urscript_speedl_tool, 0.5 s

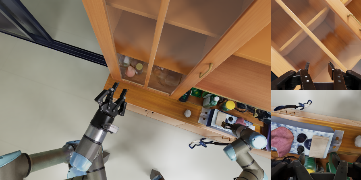R 619 1186 72, 6 94 33, -98 0 17, 67. L -58 680 180, 45 0 89, 64 69 -32, 45. Camera 1363, 0 97 25, 100 0 0

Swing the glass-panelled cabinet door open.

speedl(in_tool([0.025, 0.277, -0.038, -0.21, -0.62, -0.33]), a=5) # right
rq_move(113) # right
speedl(in_tool([0.151, 0.207, 0.109, -0.13, 0.06, -0.85]), a=5) # left
rq_move(138) # left
